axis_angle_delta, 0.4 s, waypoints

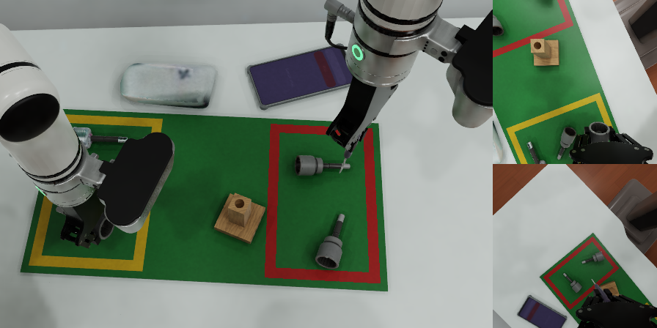R 368 -143 237, 0 0 -100, -70 71 0, 10. L 346 164 89, 1 3 -100, -89 46 0, 32. Camera 100 -4 763, 42 -4 -91, -9 -100 0

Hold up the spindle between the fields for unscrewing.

right position: 0.0 0.0 0.1; rotation: 0.00 0.00 -1.00 34.9; gripper: 0.0
left position: 0.0 0.1 -3.0; rotation: -0.84 -0.55 0.02 0.1; gripper: 0.0
